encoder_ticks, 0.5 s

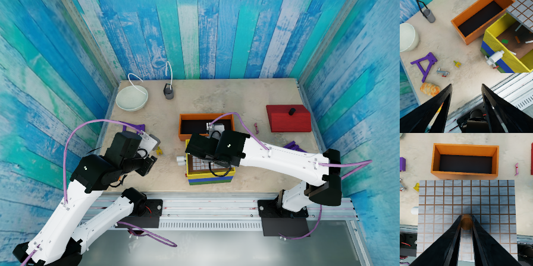R joints 72 92 89 -73 28 64, 180 -15 215, 50 5 -86, 7 -100 -1, 16. L joints -32 40 57 -73 -5 6, 154 228 217, 51 -22 -83, -54 -83 -12, 51. Camera -108 22 852, 49 3 -87, 1 -100 -2
2862,3096,3057,1217,2362,2781,16,1687,2504,2693,1221,1990,2111,51

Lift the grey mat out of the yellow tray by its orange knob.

2740,2887,2859,1255,2338,2658,0,1613,2469,2634,1294,1966,2246,49
